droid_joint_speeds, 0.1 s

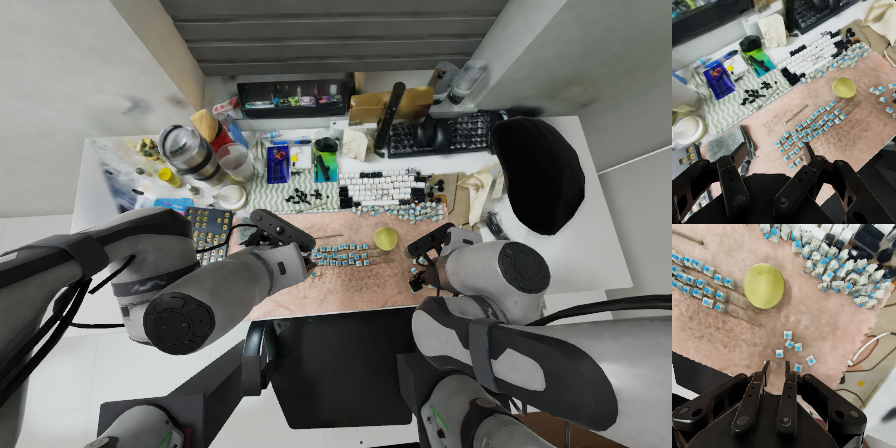R joints 8 11 1 -168 11 179 -28, 310 -325 46, -1 1 -100, 42 -91 -1, 27. L joints 122 -18 -155 -145 48 189 -52, 398 9 121, 33 -24 -91, -58 -82 1, 88. Camera 320 -65 714, 21 -5 -98, -7 -100 4

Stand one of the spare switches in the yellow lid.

[-0.03, 0.08, 0.02, 0.03, -0.01, 0.04, -0.01, 0.70, 0.00, 0.00, 0.00, 0.00, 0.00, 0.00, 0.00, 0.00]
